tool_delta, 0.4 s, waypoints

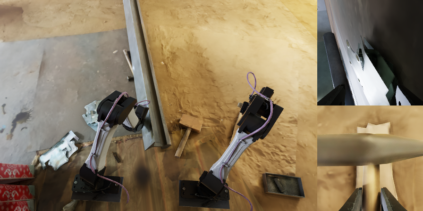R 498 943 535, 16 93 33, 90 0 -44, 16. L -224 967 556, -66 40 64, 23 92 -33, 45. Camera 1023, 0 85 53, 100 0 0

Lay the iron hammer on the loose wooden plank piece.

R521509528494498498484 L499499509499498498499
